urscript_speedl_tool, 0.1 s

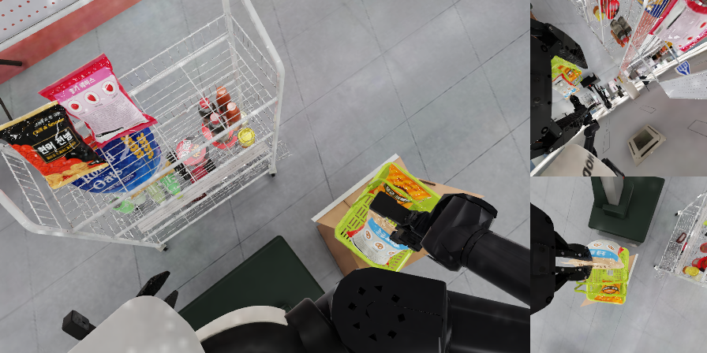R 361 970 67, 7 100 7, 57 -10 82, 11. L -200 822 -45, 64 -4 77, 42 -82 -39, 94. Camera 936, 0 97 22, 100 0 0

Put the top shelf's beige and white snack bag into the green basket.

speedl(in_tool([-0.021, 0.000, 0.010, 0.00, 0.01, 0.04]), a=5) # right
rq_move(255) # right
speedl(in_tool([0.000, 0.000, 0.000, 0.00, 0.00, 0.00]), a=5) # left
rq_move(0) # left
